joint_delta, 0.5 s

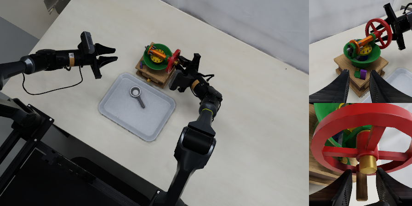R joints 10 124 -74 -78 -48 -9, 480 -59 128, 45 80 -40, 64 2 76, 29. L joints -8 81 -30 64 -36 -44, 341 143 209, 70 -61 -37, -65 -76 0, 26. Camera -31 -272 1307, 26 17 -95, 54 -84 0

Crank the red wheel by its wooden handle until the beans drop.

R459453556474487492501 L500500500500500500501
